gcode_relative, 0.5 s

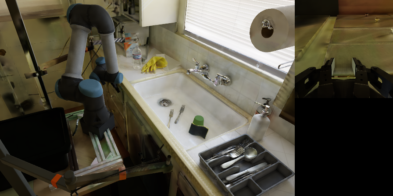R 413 152 93, 28 -18 -94, 58 81 2, 36. Camera -634 -672 942, 72 38 -58, 46 -89 0

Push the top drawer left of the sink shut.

G91 G1 X-14.7 Y-2.0 Z8.6 A2.6 B2.1 C0.2 S76.3
